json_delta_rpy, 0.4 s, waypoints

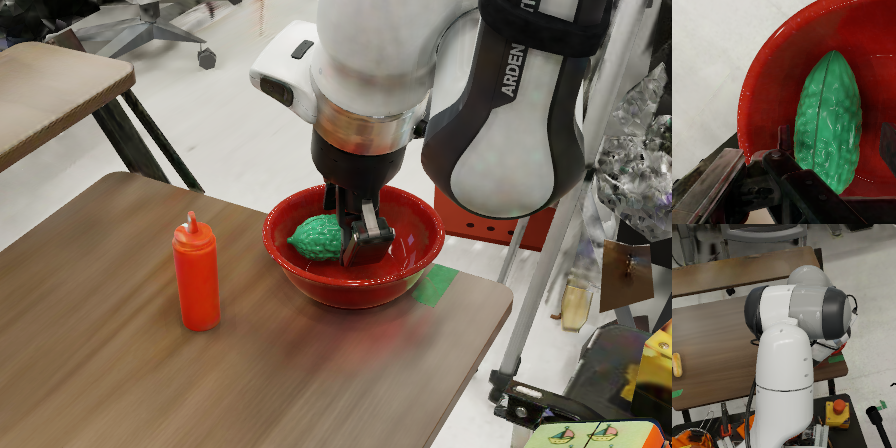R 586 -253 41, 28 -29 -91, -66 63 -40, 57. Camera 200 389 556, 43 -70 -56, -85 -52 0

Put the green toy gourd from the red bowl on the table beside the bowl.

{"arm": {"position": {"x": 7.9, "y": -2.5, "z": -8.9}, "rotation": {"roll": 0.5, "pitch": -0.8, "yaw": -0.4}, "grip": 0.66}}
